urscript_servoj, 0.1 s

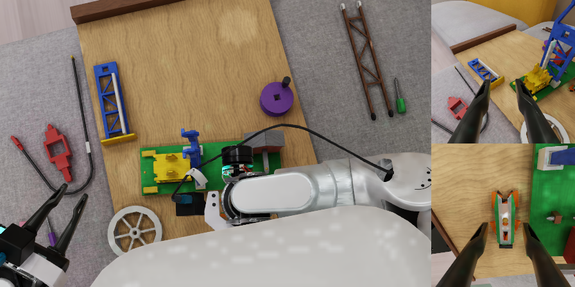R joints -65 -22 94 -2 57 -2 72, 203 -29 56, 0 1 -100, 99 -16 0, 35. L joints 14 58 -9 -18 -42 -16 -3, 252 195 162, 76 -58 -29, -61 -80 0, 25. Camera 163 17 781, 19 -4 -98, -20 -98 0
servoj([-1.1293, -0.3807, 1.6460, -0.0388, 0.9909, -0.0273, 1.2580]) # right
rq_move(19) # right
servoj([0.2397, 1.0038, -0.1592, -0.3169, -0.7317, -0.2722, -0.0512]) # left
rq_move(84) # left

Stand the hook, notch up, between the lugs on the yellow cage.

servoj([-1.1276, -0.3769, 1.6509, -0.0288, 0.9897, -0.0240, 1.2511]) # right
rq_move(13) # right
rq_move(85) # left
